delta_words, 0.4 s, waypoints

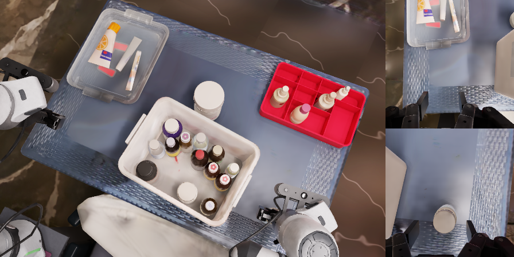R 235 969 13, 6 98 19, 95 1 -31, 71. L -351 821 253, 12 97 21, 90 -2 -43, 48. Camera 1113, 0 97 26, 100 0 0

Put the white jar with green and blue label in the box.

R right 0 tipaway 0 close 1 L left 20 down 1 away 5 cw 1 tipleft 1 open 1
